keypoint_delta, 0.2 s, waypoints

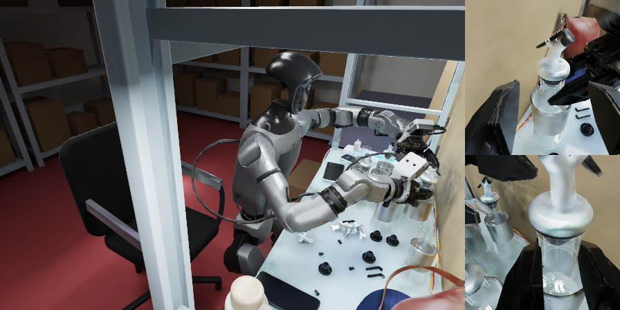R 476 408 593, 93 24 28, 29 1 -96, 25. L 484 365 634, -11 20 -97, -99 -3 11, 55. Camera 610, 0 46 89, 100 0 0

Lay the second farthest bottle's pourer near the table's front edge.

R499495498510495473495495522 L496495478497497500505496499
